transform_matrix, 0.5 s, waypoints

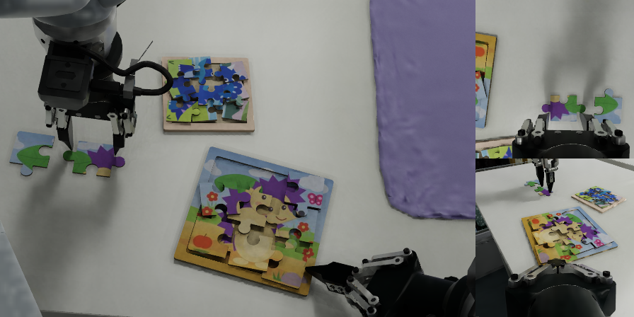R 376 -2 13, 49 65 -57, 80 -60 0, 0. L 533 232 14, 4 -1 -100, 14 99 0, 48. Camera 6 195 851, 52 -13 -85, -7 -99 11
right matrix: 0.347 0.796 0.495 0.376 0.455 -0.605 0.654 -0.002 0.820 -0.002 -0.573 0.013; gripper: 0.000
left matrix: -0.990 0.136 0.039 0.533 0.136 0.991 -0.007 0.232 -0.039 -0.002 -0.999 0.014; gripper: 0.048

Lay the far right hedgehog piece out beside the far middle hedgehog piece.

left matrix: -0.989 0.141 0.038 0.531 0.141 0.990 -0.002 0.226 -0.037 0.004 -0.999 0.024; gripper: 0.047
